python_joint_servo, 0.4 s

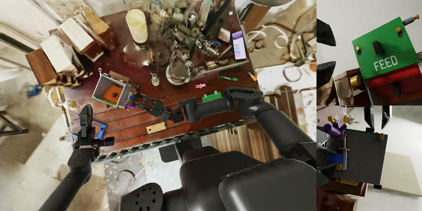R joints -44 -16 94 -102 -30 -3 -40, 365 260 139, 62 78 3, 77 -62 16, 16. L joints -18 108 -80 -113 -20 17 77, 371 469 215, 92 -35 18, 28 26 -93, 31. Camera 288 136 700, 1 1 -100, -25 -97 -1
right.servo_j([-0.775, -0.278, 1.643, -1.775, -0.526, -0.046, -0.694])
right.gripper.move(0.016)
left.servo_j([-0.318, 1.893, -1.393, -1.971, -0.347, 0.289, 1.343])
left.gripper.move(0.031)

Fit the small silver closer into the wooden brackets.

right.servo_j([-0.839, -0.291, 1.596, -1.956, -0.714, 0.237, -0.758])
right.gripper.move(0.000)
left.gripper.move(0.032)
